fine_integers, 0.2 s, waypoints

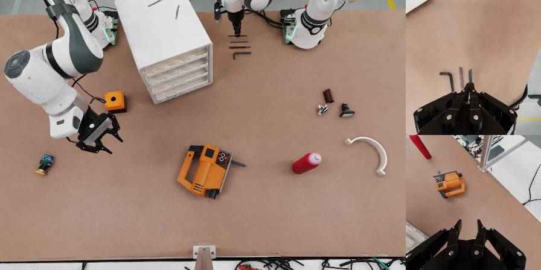R 630 -281 257, 23 30 -93, 79 -61 0, 45. L 2 186 59, -2 19 -98, -100 -1 2, 6. Camera 868 15 1010, -34 -1 -94, 1 100 -1
62952,-28101,25673,-26268,-12939,-5193,4529,187,18572,5935,-21402,21213,2283,609

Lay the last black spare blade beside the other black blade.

62953,-28101,25680,-26267,-12938,-5193,4506,-3235,19799,3600,-21300,20885,2278,25
